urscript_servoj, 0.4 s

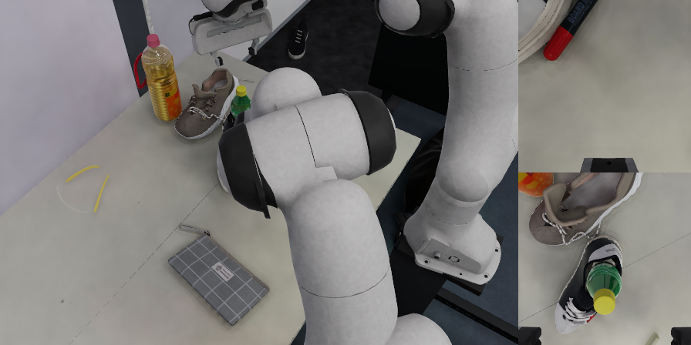R joints -4 21 -2 -100 6 110 67, 607 -296 289, -18 11 -98, -50 -87 0, 78. L joints -28 31 -18 -125 21 153 16, 365 -159 84, 0 1 -100, -56 -83 0, 0. Camera 26 467 1043, 34 -51 -79, -83 -55 -1
servoj([-0.0647, 0.3630, -0.0376, -1.7438, 0.1057, 1.9152, 1.1617]) # right
rq_move(1) # right
servoj([-0.4943, 0.5392, -0.3135, -2.1878, 0.3725, 2.6715, 0.2807]) # left
rq_move(255) # left

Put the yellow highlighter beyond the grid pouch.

rq_move(0) # right
servoj([-0.5280, 0.5306, -0.3543, -2.1800, 0.3868, 2.6506, 0.3437]) # left
rq_move(92) # left
